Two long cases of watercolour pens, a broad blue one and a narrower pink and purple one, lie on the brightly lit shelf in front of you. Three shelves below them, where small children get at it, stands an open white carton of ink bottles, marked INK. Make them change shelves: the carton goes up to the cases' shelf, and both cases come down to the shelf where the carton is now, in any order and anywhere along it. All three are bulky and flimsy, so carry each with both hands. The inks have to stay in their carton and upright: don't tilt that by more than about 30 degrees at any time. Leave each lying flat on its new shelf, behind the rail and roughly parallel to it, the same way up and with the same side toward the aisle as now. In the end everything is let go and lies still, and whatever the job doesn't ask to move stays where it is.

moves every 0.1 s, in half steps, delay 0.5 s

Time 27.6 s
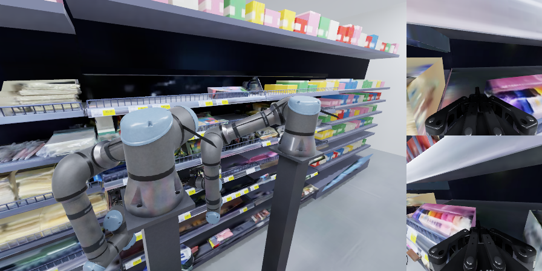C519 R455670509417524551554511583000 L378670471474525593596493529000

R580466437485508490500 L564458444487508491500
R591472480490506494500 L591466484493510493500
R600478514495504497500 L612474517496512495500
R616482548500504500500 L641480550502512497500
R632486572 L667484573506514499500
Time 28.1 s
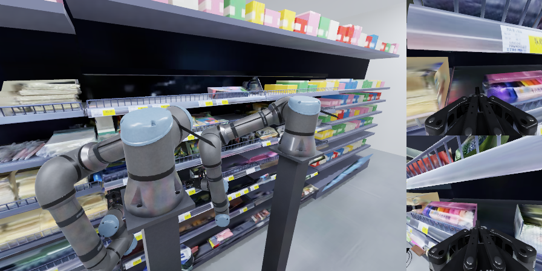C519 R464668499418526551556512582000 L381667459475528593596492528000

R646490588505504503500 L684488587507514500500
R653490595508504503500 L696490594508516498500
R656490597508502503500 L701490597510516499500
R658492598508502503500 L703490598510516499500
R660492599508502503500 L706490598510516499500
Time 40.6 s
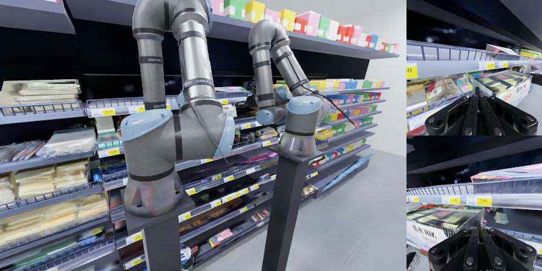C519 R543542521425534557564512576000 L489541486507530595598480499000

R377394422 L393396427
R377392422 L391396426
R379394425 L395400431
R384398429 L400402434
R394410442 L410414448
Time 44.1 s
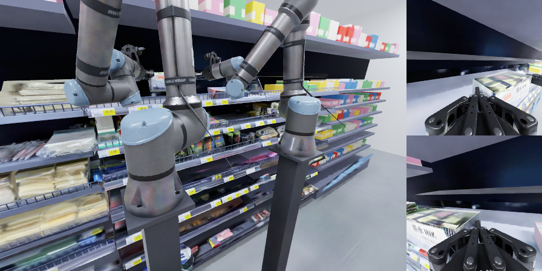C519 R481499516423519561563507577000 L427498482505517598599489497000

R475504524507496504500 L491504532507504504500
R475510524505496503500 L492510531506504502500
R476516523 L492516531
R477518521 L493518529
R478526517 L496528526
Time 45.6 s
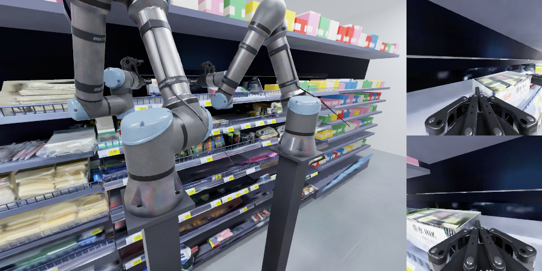C519 R474505529422508563563503578000 L420505494505507600600495495000

R493522493 L512524503
R493520493 L512522503
R493520493 L512520503
R493518493 L513518501
R494516491 L513516501
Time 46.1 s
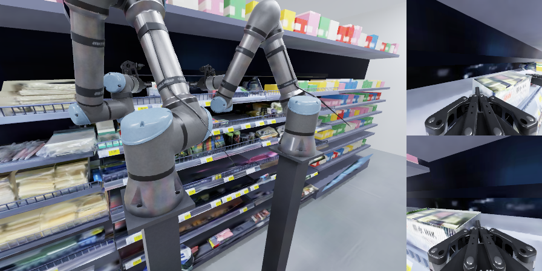C519 R473509529422508563563503578000 L420509495505507600600495495000

R494516491 L512516500
R494514491 L512514500
R494514491 L511512502
R493512493 L511512502
R493512493 L511512502
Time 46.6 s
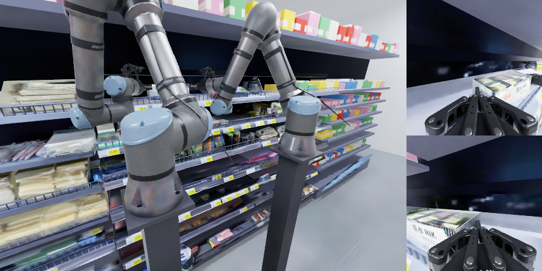C519 R473512529422508563563503578000 L420512495505507600600495496000

R493510493 L511510502
R491510492 L511510502
R491510492 L511510502
R491510492 L511510502
R491510492 L511510502
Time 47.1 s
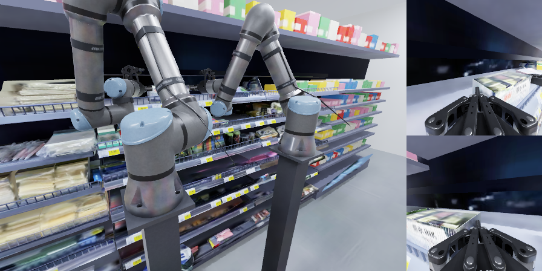C519 R474514529422508563563503578000 L420513495505507600600495495000

R491510492 L511510502
R491512492 L511510502
R491512492 L511508502
R491510492 L511508502
R491508492 L511506502
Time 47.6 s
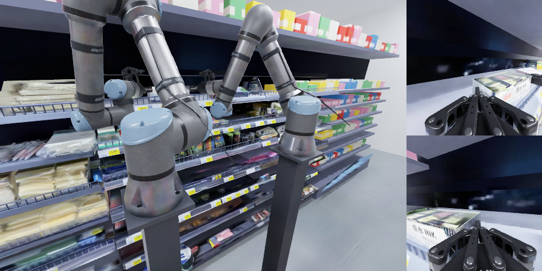C519 R473515529422508563563503578000 L420515495505507600600495495000

R491506492 L511506502
R491506492 L511504502
R493506493 L511504502
R493506493 L511504502
R491504492 L511504502
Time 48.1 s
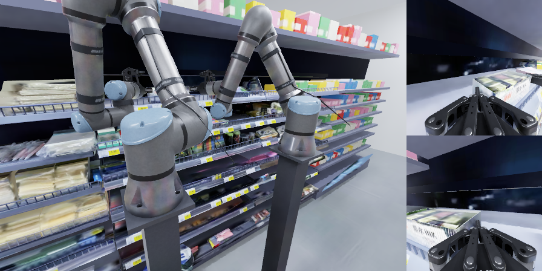C519 R474516529422508563563504578000 L420515495505507600600495495000

R491504492 L511504502
R491504492 L511504502
R491504492 L511504502
R491504492 L511504502
R491504492 L511504502
R503502499 L499502497
R515500507 L487502491
R528494501 L488496478
R539488494 L487492465
R552478471 L502482442
R557470444 L521472423
R565458416495500497500 L539462402494498498500
R572450394492498495500 L553454384490498496500
R582448393488500492500 L567452384487498494500
R591450399485500490500 L577452390485498490500
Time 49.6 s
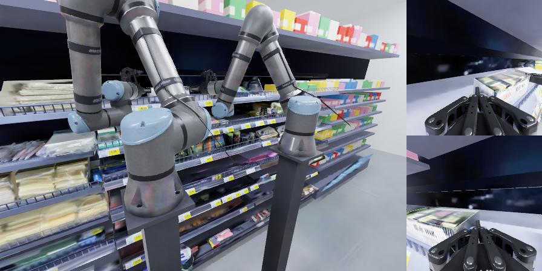C519 R475516529422508562562503578000 L419515493506507600600495494000

R604460433485502490500 L590460422487498491500
R615468464487504491500 L598470454488498492500
R635482512490506494500 L615482502493498496500
R650492551493508493500 L628492541
R669500581494510494500 L642496571
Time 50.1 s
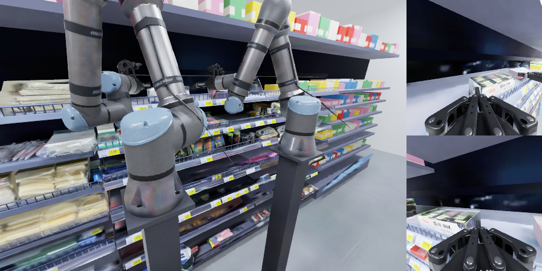C519 R486509517422511561562505578000 L424509478506510599600494495000

R679504599496512495500 L652498589
R685506611496514495500 L657500600
R689508616498514496500 L661500605
R691508617498516496500 L663502606502498501500
R693506618498516496500 L664502607
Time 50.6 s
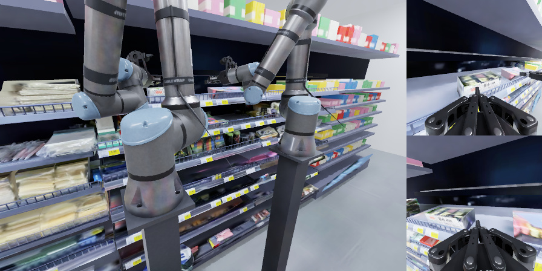C519 R504504514424518562564507576000 L440505473505515599599490496000

R692506620498516496500 L666502608
R692506620498514496500 L666502608
R693506621498514496500 L666502608
R693506621496514495500 L666504608502500501500
R693508621496514495500 L665506610
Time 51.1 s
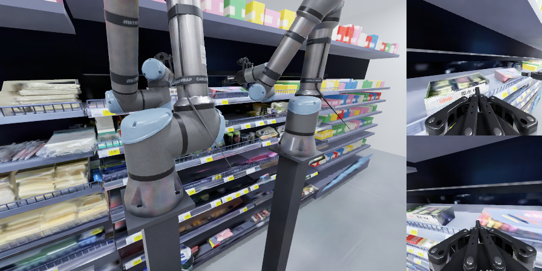C519 R532505531429521567570507571000 L462504488505516599600491497000

R693508621496514495500 L665506610
R688508618498514496500 L661506605501500503500
R685506615498514496500 L657506603
R659506601498512496500 L634506590
R633506589498510496500 L613506579
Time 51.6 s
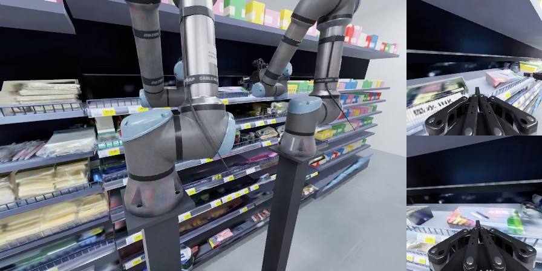C519 R560506550435524573576506565000 L486504504504515599600491497000

R589504576499508497500 L575506569
R552504567 L544506561
R525502547 L521506544
R511502531 L509506530
R504502517 L505506518
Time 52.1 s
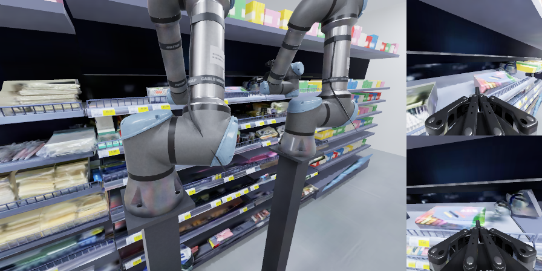C519 R588507567442526577580505559000 L509504520504514599600493497000

R502502508 L504506509
R500502504 L502506504
L503504499
L501504498
L502502497
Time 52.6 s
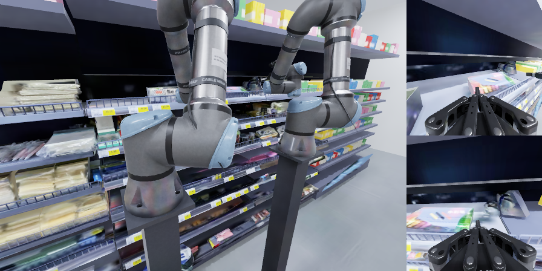C519 R596507576444527578582505557000 L516504528504514599600493497000

L501502498
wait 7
R492506512 L494508510
R483514523 L489514521
R470526543 L478526545
R459538561 L467536567
R448546574 L458544580
R443550582 L455550590
R441552581 L455550590
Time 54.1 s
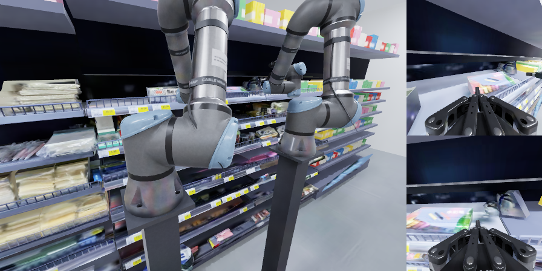C519 R596508577444527578582505557000 L517505529504515599600493497000

R443550578 L457550586
R449546565 L466544576
R455540552 L474538564
R461528532 L492526547
R467516515 L505516534
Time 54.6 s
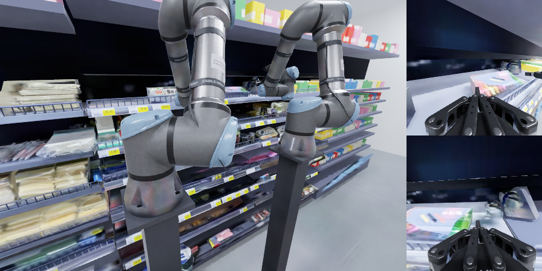C519 R590513586444527578582504557000 L512511539504515599600493497000

R471506501 L515506521
R477500492 L519500515
R484500492 L518498509
R491498492 L511498505
R494496494 L508498503
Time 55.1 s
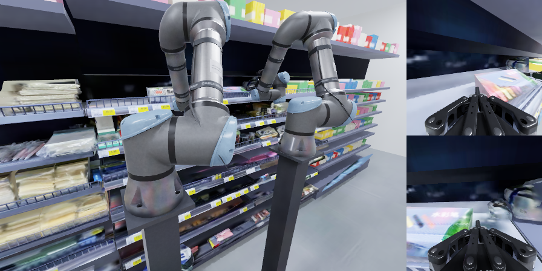C519 R582520595444527578582504557000 L508517549504514599600493497000

R496496495 L506498502
R496496495 L506498502
R497498498 L506498502
R497498498 L506498502
R497496498 L506498502
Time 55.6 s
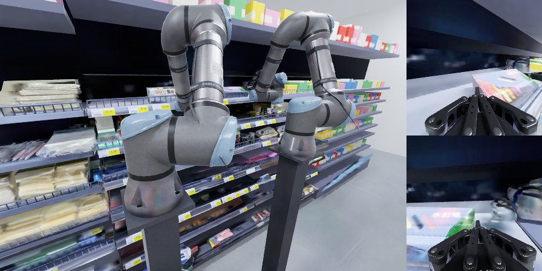C519 R579520595444527578582504557000 L510518551503514599600493498000

R493492496 L509494501
R492488495 L510490499
R492476495 L510478499
R493464493 L511464498
R494448491 L512444496
R495432492 L512426496
R495426492 L512420496
R494422494 L512418496
R494430494 L511428498
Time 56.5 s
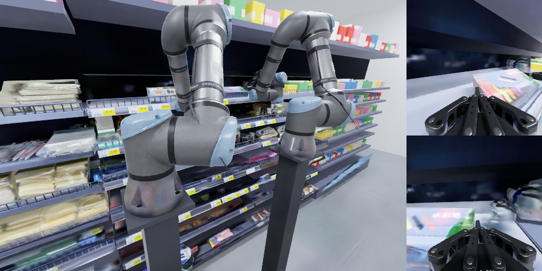C519 R579519595445527579583504556000 L510518551503515599600493498000

R494440494 L511436498
R493456496 L513452499
R493470496 L512466500
R493480496 L512476500
R493488496 L512484500
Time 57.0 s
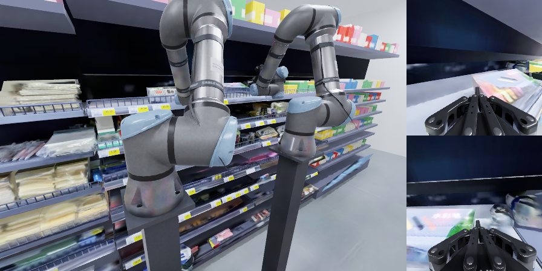C519 R579511594445528579583504556000 L510509551503515599600493499000

R493492496 L513486499
R493492496 L513488499
R493494496 L513490499
R493494496 L513490499
R497490486 L516486489503500499500
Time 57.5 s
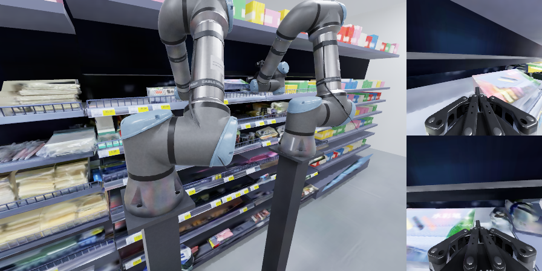C519 R579505594445528579583504556000 L510504551502515599600493499000

R501486477499496502500 L519482477
R504484467 L523480467
R507484459 L526478460500500500500
R507484459 L526478460
R507486459497494498500 L527482458497500498500
R507490459495494497500 L528484456495500497500
R507492459492494495500 L529488454493500493500
R507494459492494495500 L528490452491498492500
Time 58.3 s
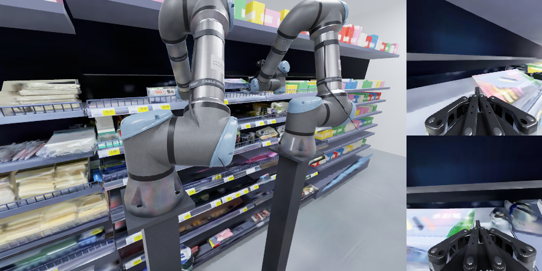C519 R580504592445528579582505556000 L511503549501515599600493500000

R508494458490494494500 L528490452491498492500
R508494458490492494500 L528490452491498492500
R505494463492494495500 L526490460492498495500
R505492463492494495500 L526488460492498495500
R504490464490494494500 L526486460490498494500
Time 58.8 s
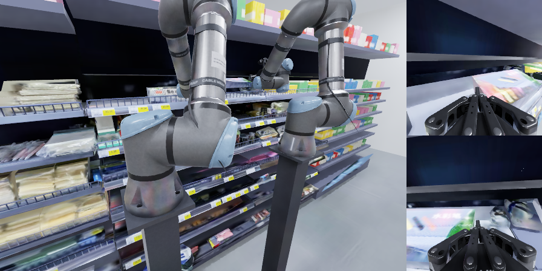C519 R582503587444530577582505557000 L513501543500517599600492501000

R505488463490494494500 L527484458491498492500
R506486461488492492500 L526482455491498492500
R504486460488492492500 L526482455489498491500
R505486458488492492500 L527480453489498491500
R505486458488492492500 L527480453489498491500
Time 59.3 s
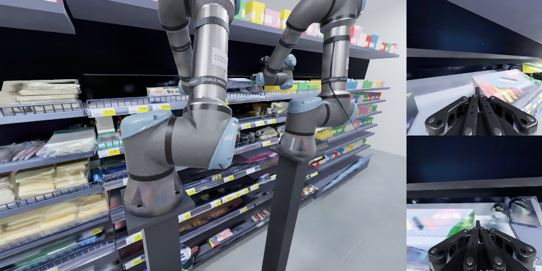C519 R584502582444536574581505559000 L516501536499522598599488504000

R506486461489494495500 L526480455491498492500
R507486459490494496500 L526482455493500493500
R507486459492494497500 L526482455494500494500
R508488458495494497500 L526484455494500494500
R509488456495496497500 L526484455496500495500
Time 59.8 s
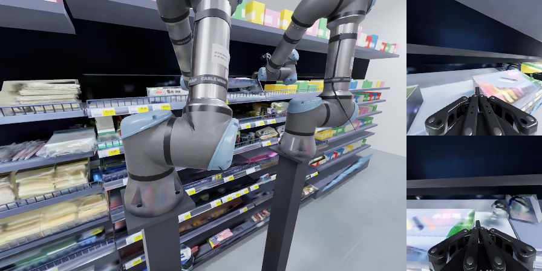C519 R586501577444543570579505561000 L518499530498528596599484507000

R509488456495496497500 L526484455495500497500
R506490464 L523486465
R506492461 L521488464
R507494459 L522490462
R507494455 L522490457
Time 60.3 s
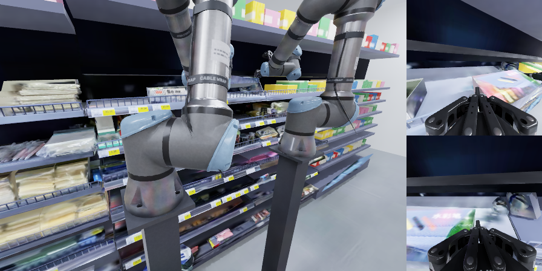C519 R587499572443548567578506562000 L521497523497532595598481509000

R510500452 L523496456
R510504452 L523502456
R510510452 L523506456
R510512452 L522508455
R507518455 L521514456
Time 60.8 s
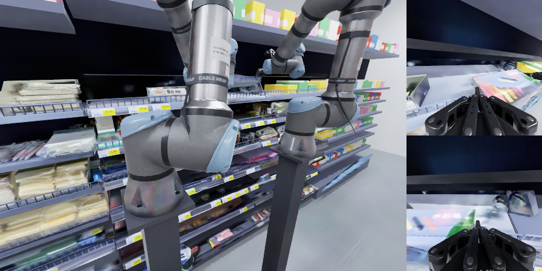C519 R589498567444550566578506562000 L523496518497534594598481510000

R505524456 L519518460
R502528459 L516524463
R502528463 L514524466
R499532468 L511528471
R498534473 L510532478
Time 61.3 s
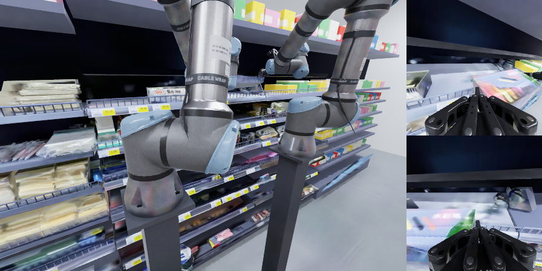C519 R592499560444550566578506562000 L526497511496534594598481511000

R496538476 L507538481
R495542478 L506542483
R495536482 L506536487
R494538484 L505536489
R491540487 L503538492
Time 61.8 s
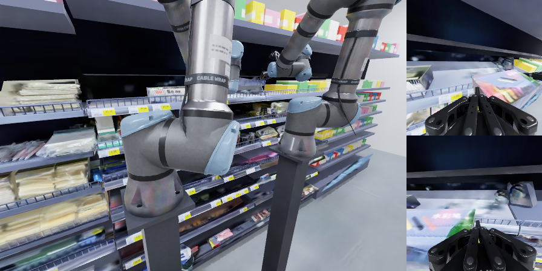C519 R593504555444550565578506562000 L527501505497534594598481510000

R490542489 L502542494
R488546490 L500544496
R487548491 L500546496
R487548491 L499546497
R487548491 L499546497
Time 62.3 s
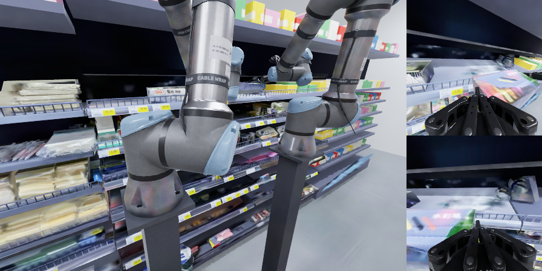C519 R593509552444550566578506563000 L527507503497534594598481510000

R488548492 L499546497
R488548492 L499546497
R488548492 L499546497
R488550492 L499546497
R488550492 L499546497
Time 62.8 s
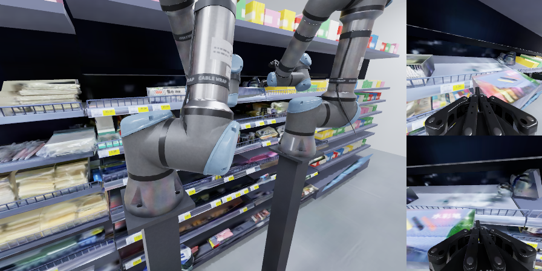C519 R592516551444550566578506563000 L526514502496534594598481511000

R489550491 L499548497
R491548492 L499548497
R491548492 L499548497
R490546494 L500544500
R490546494 L500544500
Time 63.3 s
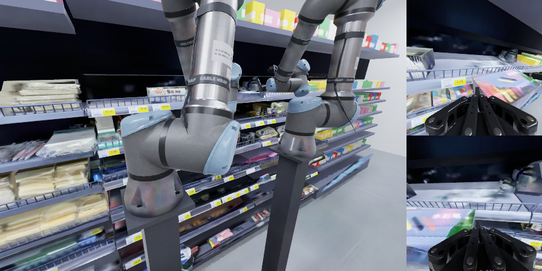C519 R591523551444550566578506563000 L526521501497534594598481510000

R490546494 L500544500
R490548494 L500544500
R490548494 L501546498
R491548492 L503546499
R491548492 L503546499
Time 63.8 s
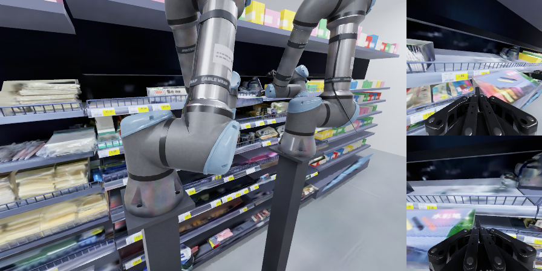C519 R590531550443550566578506563000 L525529501497534594598481510000

R491548492 L503546499
R490546494 L503544499
R490548494 L503544499
R490548494 L503546499
R490548494 L502546501
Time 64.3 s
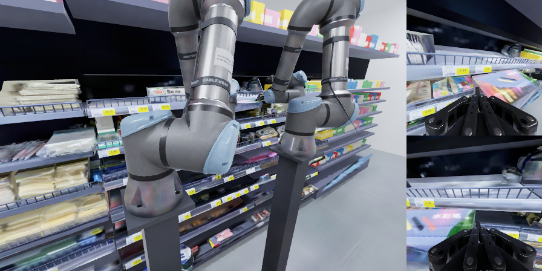C519 R589538550444550566578506563000 L524536500497534594598481510000

R493548493 L502546501
R493548493 L502546501
R493548493 L502546501
R493550493 L503546502
R493548493 L503544502
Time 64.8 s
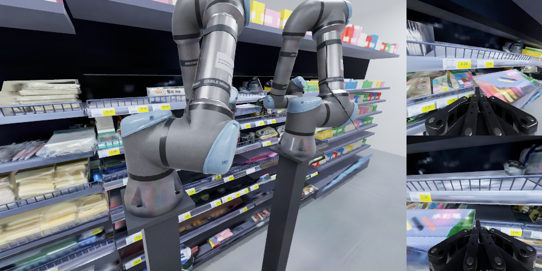C519 R589545550444550566578506563000 L523543500496534594598481511000

R492548495 L503544502
R492548495 L503544502
R493548496 L505544503
R493548496 L505546503
R493548496 L505546503
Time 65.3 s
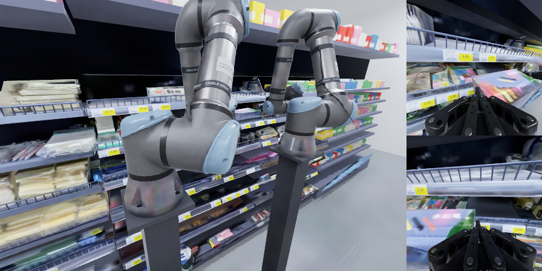C519 R588553549443550566578506563000 L523551500497534594598481510000

R493548496 L505546503
R493548496 L505546503
R493546496 L505544503
R493546496 L505544503
R493546496 L506544502
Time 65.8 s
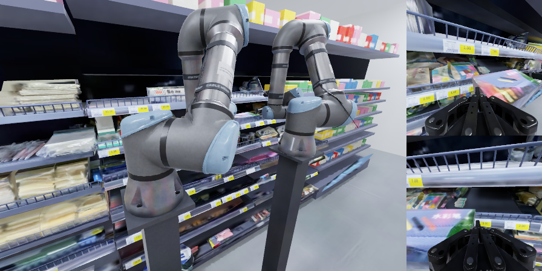C519 R588560549444550566578506563000 L523558500497534594598481511000

R493548496 L506544502
R493548496 L506546502
R493548496 L505546503
R493548496 L507546504
R495548497 L507546504
